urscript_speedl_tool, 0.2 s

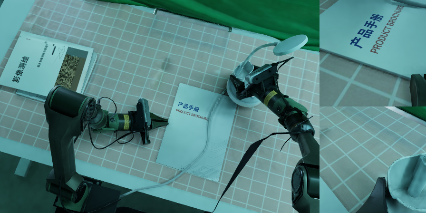R 268 930 411, -43 47 77, 87 1 49, 70. L 13 1020 275, 90 42 12, 13 1 -99, 3. Camera 1032, 0 95 31, 100 0 0

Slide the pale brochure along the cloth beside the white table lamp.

speedl(in_tool([-0.002, -0.001, 0.001, 0.00, -0.02, 0.02]), a=5) # right
rq_move(120) # right
speedl(in_tool([0.028, 0.017, 0.023, -0.10, 0.00, 0.04]), a=5) # left
rq_move(199) # left
